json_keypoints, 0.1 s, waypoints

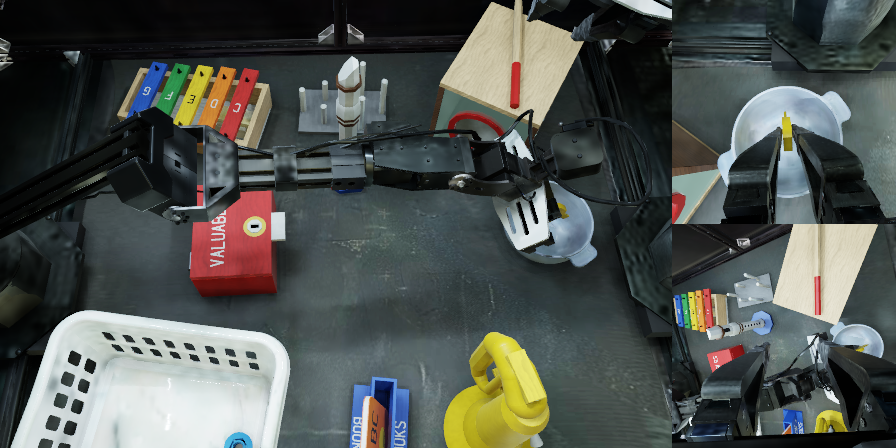R 148 -211 332, 43 24 -87, -19 -92 -35, 45. L 68 -273 77, 8 -74 -67, -100 -9 -1, 8. Camera -296 21 770, 45 -1 -89, -2 -100 -1
{"right": {"points": [96.2, -240.3, 435.9, 153.9, -181.2, 343.0, 141.7, -241.0, 320.2]}, "left": {"points": [59.0, -183.9, 157.4, 54.4, -273.8, 76.8, 82.0, -271.2, 77.1]}}

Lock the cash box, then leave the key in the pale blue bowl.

{"right": {"points": [95.7, -240.3, 435.7, 153.5, -181.3, 342.7, 141.6, -241.4, 320.1]}, "left": {"points": [58.1, -181.8, 130.1, 57.3, -268.8, 46.9, 77.2, -266.9, 47.1]}}
